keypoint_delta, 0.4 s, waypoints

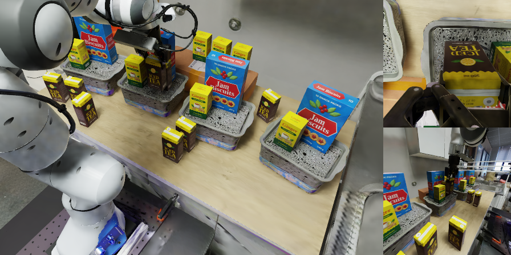R -117 561 826, 7 99 14, -90 0 44, 62. Camera 790, 2 73 68, 100 -2 0

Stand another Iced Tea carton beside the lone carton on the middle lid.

R498520496465500519537500485
